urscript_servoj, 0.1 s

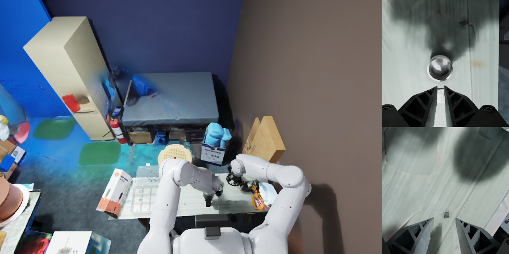R joints 14 -50 -50 -89 23 7 48, 415 -218 51, 0 5 -100, 88 47 3, 23. L joints 157 103 -124 -95 -101 31 -12, 310 -37 42, 0 1 -100, -100 10 0, 7. Camera -84 77 1257, 63 -2 -78, -4 -100 0
servoj([0.2383, -0.8691, -0.8750, -1.5593, 0.4067, 0.1185, 0.8357]) # right
rq_move(183) # right
servoj([2.7396, 1.7936, -2.1617, -1.6636, -1.7704, 0.5402, -0.2140]) # left
rq_move(234) # left

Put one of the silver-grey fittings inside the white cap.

servoj([0.2422, -0.8776, -0.8803, -1.5509, 0.3921, 0.0984, 0.8431]) # right
rq_move(184) # right
servoj([2.7459, 1.7799, -2.1924, -1.6628, -1.7492, 0.5607, -0.2129]) # left
rq_move(255) # left
